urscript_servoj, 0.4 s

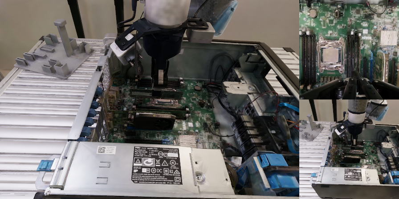R joints 58 -98 133 -126 -90 61, 380 -76 110, 1 0 -100, 100 -5 1, 1. Camera 680 -119 392, -69 6 -72, 4 100 5
servoj([1.0181, -1.7142, 2.3264, -2.1998, -1.5638, 1.0690])
rq_move(251)

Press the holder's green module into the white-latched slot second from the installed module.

servoj([1.0528, -1.6577, 2.4005, -2.3286, -1.5643, 1.1036])
rq_move(255)
